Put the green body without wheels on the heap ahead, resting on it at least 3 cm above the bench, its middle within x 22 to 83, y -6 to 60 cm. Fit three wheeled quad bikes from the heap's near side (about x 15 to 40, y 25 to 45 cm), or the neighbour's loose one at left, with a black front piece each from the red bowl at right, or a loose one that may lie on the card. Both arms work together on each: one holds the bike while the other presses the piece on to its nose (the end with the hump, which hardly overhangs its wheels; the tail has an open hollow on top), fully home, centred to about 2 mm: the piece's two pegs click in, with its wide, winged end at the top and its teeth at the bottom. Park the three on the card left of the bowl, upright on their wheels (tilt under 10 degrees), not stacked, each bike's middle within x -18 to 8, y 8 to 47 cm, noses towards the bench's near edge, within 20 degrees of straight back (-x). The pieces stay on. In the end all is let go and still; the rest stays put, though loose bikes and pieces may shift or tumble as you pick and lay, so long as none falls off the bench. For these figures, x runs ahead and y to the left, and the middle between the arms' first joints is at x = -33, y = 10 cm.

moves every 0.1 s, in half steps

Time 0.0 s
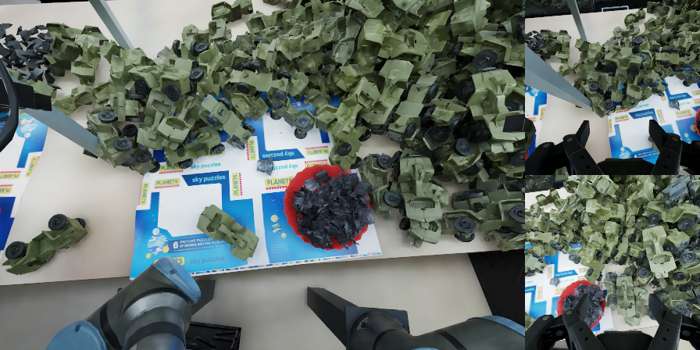C570 R592568290502588548600501493088 L412570303505588546600498493088

R467546482482492495460 L537540478499536512460
R432594465462484490460 L574580455497572522460
R406630452449476486460 L603610437497602530460
R406630454449476486460 L603608437497600530471
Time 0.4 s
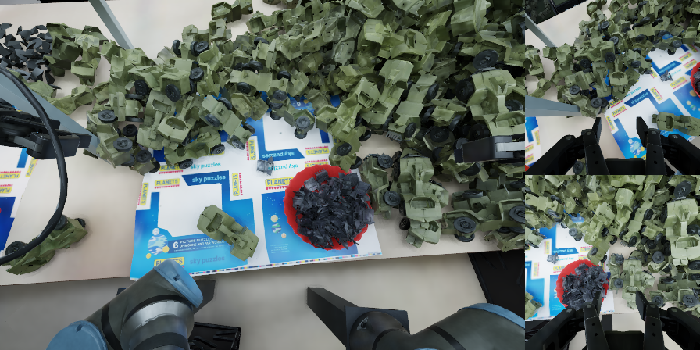C570 R580584284504596527600495504050 L425584295512590541587510451051

R408628454450476488465 L603608437497600530486
R406628452448478488475 L601608438497600530495
R408626452448478488491 L601608438497602530500
R406626452449478486500 L601608436499600530500
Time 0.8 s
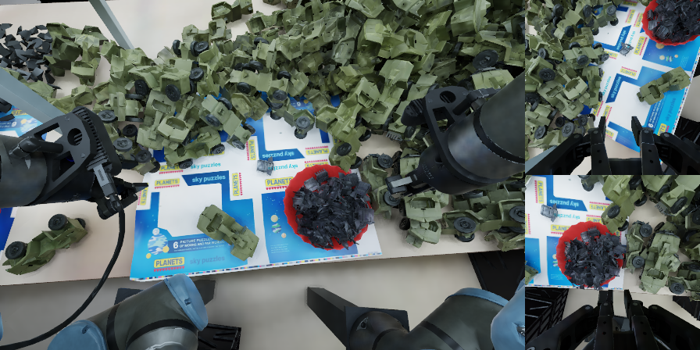C570 R564607276510599497598491520020 L443603284518594529538521410042

R412626452451478486500 L601608436499600532500
R416626452452478488500 L599608436497600532500
R450616458468484493500 L599608438497600532500
R480606465482492495500 L597610438497598530500
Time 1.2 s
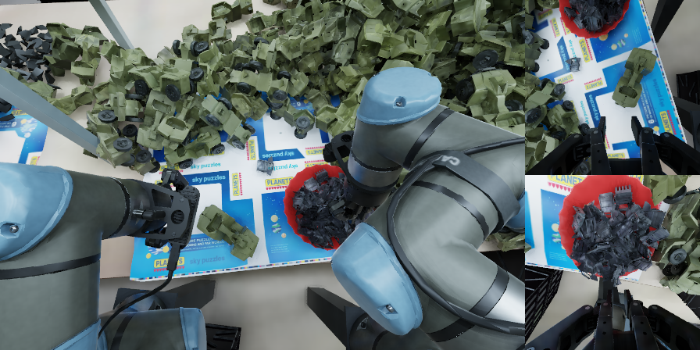C570 R551629268518595474594492534020 L461623272513598518473520406042

R503562480 L585608446497576522500
R500528492 L570606455497556516500
L552604466498526508500
L543604472500512504500
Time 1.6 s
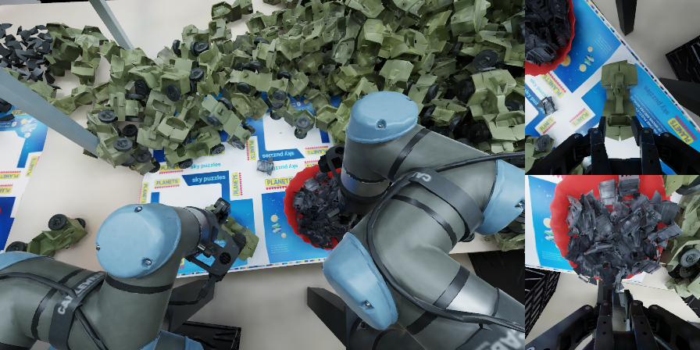C570 R551634266519594472593491534020 L473642265509599513443515419042

L523566485
L510528494
hold
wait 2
R502516496 L506524502
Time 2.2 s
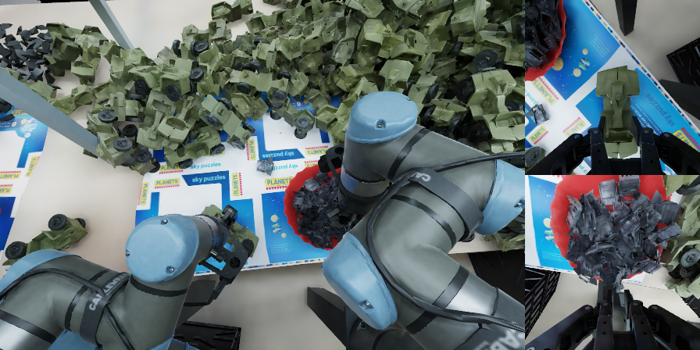C570 R551635266519594472593491534020 L475648264509599513443515419042

R504534492498498500500 L510550502
R506542490 L510560502500500498500
R506536490 L506548502
R506530490 L504538504
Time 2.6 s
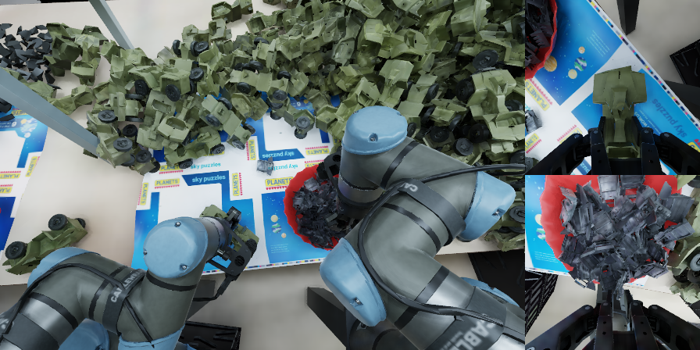C570 R552641264519594471593491535020 L477657264509599513443516419042

R506530490 L504536504
R504518494500500500480 L502524502500500500460
R502508498500500500480 L502510498500500500460
R500500500500500500481 L500502498500500500460
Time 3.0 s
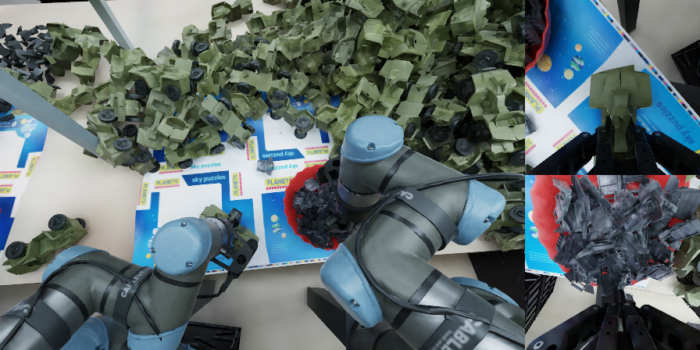C570 R553644263519594471593491535002 L477661265509599513443516419022

L500500498500500500475
R500464500 L500462500500500500481
R500428500 L500426500500500500481
R492406502502506502500 L500396510500496500481
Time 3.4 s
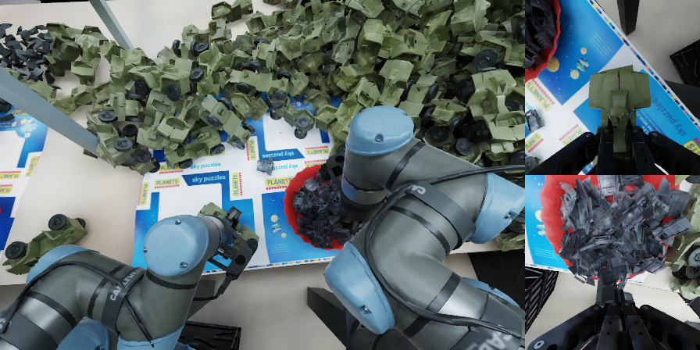C570 R553637263519594471593492535002 L477653265509599513443516419019

R486414503506510504498 L499398518500492500490
R451448512519536517498 L499404558498474500490
R423476521531558527498 L500410590498460498490
R397502527540578538498 L501418622496446498490
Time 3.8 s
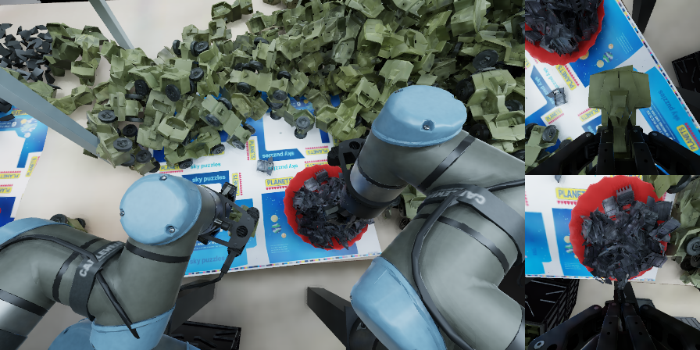C570 R543628266502598481600500510002 L477636276508599513458515410019

R391506529544582540498 L500418628496442498490
R387510529546586540498 L500420636494440498490
R389510529544588540498 L500420634494438498490
R390510531544586540498 L500426636494438498490
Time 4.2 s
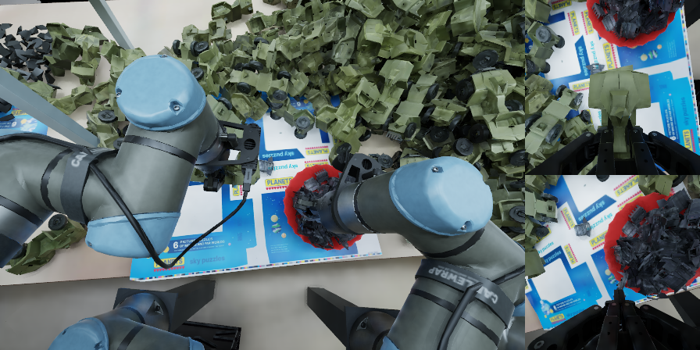C570 R523630271476596516588529461002 L478621300504599512495512401019

R390510531544586540498 L500430638494438498490
R397522529542580538498 L500446642494438498490
R405534526540576536498 L499460646494436498490
R419560522535564532498 L499484650494432498490
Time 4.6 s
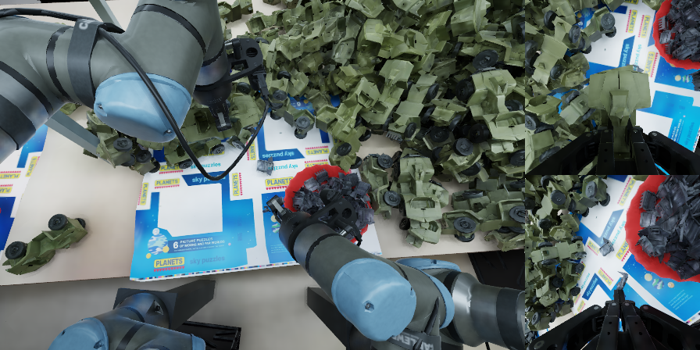C570 R504635277472580554551559438002 L478612326501600510534509406019

R427574521531558527498 L499496654494430498490
R437594519527552523498 L499506654494430498490
R441600517525550521498 L499508656494430498490
R463568510515530513498 L499512656494430496490
